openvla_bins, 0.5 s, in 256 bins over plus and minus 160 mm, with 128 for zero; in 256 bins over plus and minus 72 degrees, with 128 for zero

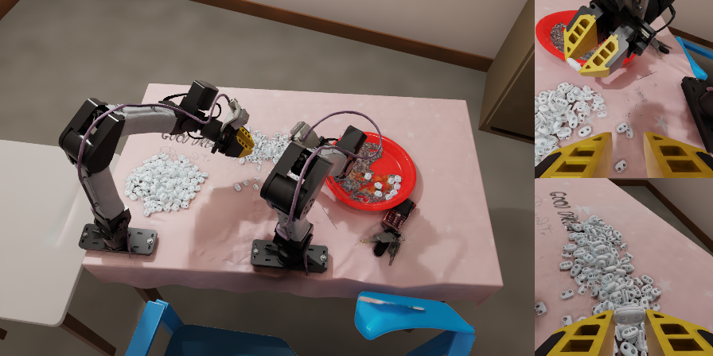R 77 -90 1287, -61 -35 71, 66 -73 21, 20. L -49 -81 1235, 88 43 21, -15 66 -74, 22. Camera 1162, 0 -52 -85

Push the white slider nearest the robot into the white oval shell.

217 128 160 91 142 88 35 149 162 156 128 44 154 58
